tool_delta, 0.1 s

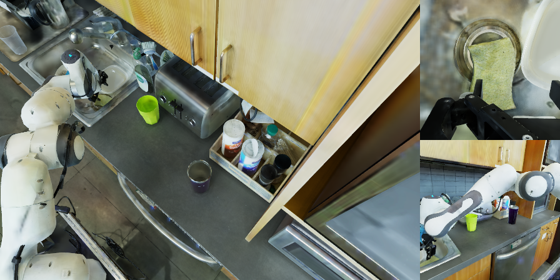R -518 1101 830, -2 97 24, 36 -22 91, 79. Camera 1181, 1 89 46, 100 -1 0

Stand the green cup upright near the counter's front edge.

R493496419505498498499
